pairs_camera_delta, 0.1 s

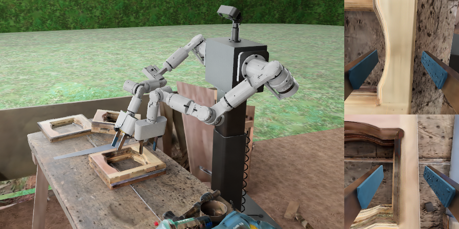R -291 167 1979, -41 91 4, -52 -27 81, 61. L -125 181 1934, -14 83 53, 85 -18 49, 69. Camera 913, 0 -94 -34

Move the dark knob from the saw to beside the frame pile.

R: position x=+8 y=-39 z=+11 rotation rx=+2.0 ry=-1.8 rz=-5.2 grip=-26 | L: position x=+13 y=-19 z=-29 rotation rx=-0.2 ry=-5.4 rz=-3.6 grip=-26
